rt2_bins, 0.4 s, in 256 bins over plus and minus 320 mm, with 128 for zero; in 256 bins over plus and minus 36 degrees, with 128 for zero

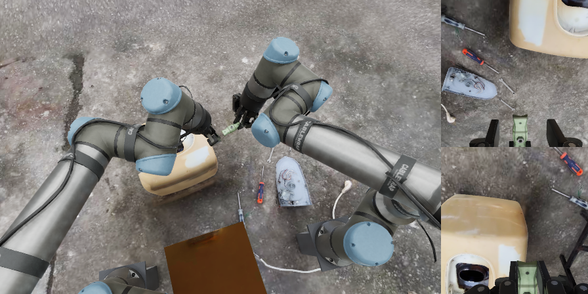R 451 -113 508, -11 29 -95, -94 -34 0, 22. L 417 -15 556, 11 -32 -94, 95 33 0, 50. Camera 99 25 1245, 35 -7 -93, -20 -98 0

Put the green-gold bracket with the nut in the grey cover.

0 131 126 123 128 128 126 255 128 128 129 128 128 128 110
